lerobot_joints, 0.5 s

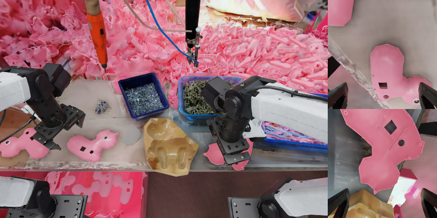R joints 36 78 50 -64 0 110, 163 -192 79, -3 -2 -100, -96 -28 3, 94. L joints -8 78 49 -63 0 -69, 199 280 75, -3 0 -100, 87 -49 -3, 88. Camera -93 -26 648, 57 1 -82, 2 -100 -1
{"right_j1.pos": 36.0, "right_j2.pos": 77.7, "right_j3.pos": 50.0, "right_j4.pos": -64.0, "right_j5.pos": 0.0, "right_j6.pos": 109.6, "right_grip.pos": 96, "left_j1.pos": -8.3, "left_j2.pos": 78.1, "left_j3.pos": 49.4, "left_j4.pos": -63.1, "left_j5.pos": 0.2, "left_j6.pos": -68.7, "left_grip.pos": 90}

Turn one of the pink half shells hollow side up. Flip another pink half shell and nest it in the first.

{"right_j1.pos": 36.4, "right_j2.pos": 80.8, "right_j3.pos": 43.1, "right_j4.pos": -52.6, "right_j5.pos": 0.0, "right_j6.pos": 110.6, "right_grip.pos": 95, "left_j1.pos": -9.0, "left_j2.pos": 81.7, "left_j3.pos": 42.5, "left_j4.pos": -51.3, "left_j5.pos": 0.0, "left_j6.pos": -69.8, "left_grip.pos": 89}
